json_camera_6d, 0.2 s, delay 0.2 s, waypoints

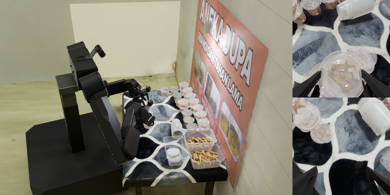R 3 148 1775, 31 49 81, 79 35 -51, 86. L 1 46 1951, 58 78 23, -39 51 -76, 63. Camera 1264, 0 -83 -56
{"right": {"position": [0.003, 0.148, 1.775], "rotation": [0.534, -0.798, 0.280, 0.787, 0.348, -0.509], "gripper": 0.086}, "left": {"position": [0.001, 0.046, 1.951], "rotation": [0.712, -0.357, -0.604, -0.389, 0.515, -0.764], "gripper": 0.063}}

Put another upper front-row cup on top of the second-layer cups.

{"right": {"position": [0.004, 0.148, 1.775], "rotation": [0.531, -0.801, 0.277, 0.789, 0.348, -0.507], "gripper": 0.088}, "left": {"position": [0.002, 0.046, 1.951], "rotation": [0.702, -0.368, -0.610, -0.398, 0.508, -0.764], "gripper": 0.060}}
